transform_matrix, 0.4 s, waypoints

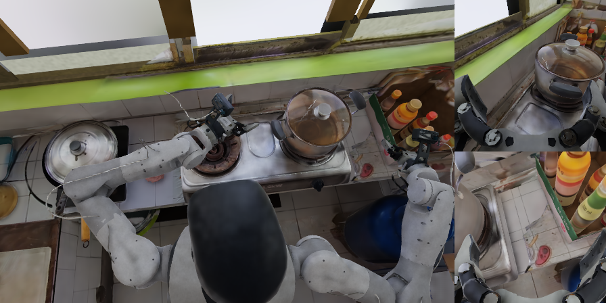R 394 -608 271, 87 -10 -48, -19 -97 -13, 126. L 476 -61 388, 60 -80 0, -80 -60 0, 126. Camera -8 -5 1207, 38 1 -93, -1 -100 -2
right matrix: 0.455 -0.185 0.871 0.394 -0.204 -0.974 -0.100 -0.608 0.867 -0.132 -0.481 0.271; gripper: 0.126
left matrix: 0.004 -0.797 0.603 0.476 0.000 -0.603 -0.797 -0.061 1.000 0.004 -0.002 0.388; gripper: 0.126

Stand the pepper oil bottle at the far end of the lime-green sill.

right matrix: 0.353 -0.524 0.775 0.447 -0.190 -0.851 -0.489 -0.714 0.916 0.025 -0.401 0.281
left matrix: 0.004 -0.798 0.603 0.476 0.000 -0.603 -0.798 -0.060 1.000 0.003 -0.002 0.388
